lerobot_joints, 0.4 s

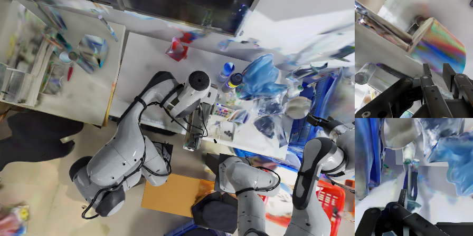R joints -10 -52 -26 -149 -7 126 -30, 341 -473 374, 49 0 -87, 0 100 1, 88. L joints -49 -39 20 -140 13 102 16, 327 106 323, 1 1 -100, 82 58 1, 23. Camera 145 144 1326, 8 1 -100, 18 -98 0
{"right_j1.pos": -9.7, "right_j2.pos": -52.1, "right_j3.pos": -26.4, "right_j4.pos": -149.1, "right_j5.pos": -7.5, "right_j6.pos": 126.3, "right_j7.pos": -30.1, "right_grip.pos": 100, "left_j1.pos": -49.2, "left_j2.pos": -39.4, "left_j3.pos": 19.7, "left_j4.pos": -140.4, "left_j5.pos": 13.0, "left_j6.pos": 102.4, "left_j7.pos": 16.0, "left_grip.pos": 26}

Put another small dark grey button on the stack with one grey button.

{"right_j1.pos": -9.7, "right_j2.pos": -52.1, "right_j3.pos": -26.4, "right_j4.pos": -149.1, "right_j5.pos": -7.5, "right_j6.pos": 126.3, "right_j7.pos": -30.1, "right_grip.pos": 100, "left_j1.pos": -59.1, "left_j2.pos": -30.8, "left_j3.pos": 14.7, "left_j4.pos": -134.4, "left_j5.pos": 8.1, "left_j6.pos": 103.8, "left_j7.pos": 19.4, "left_grip.pos": 25}
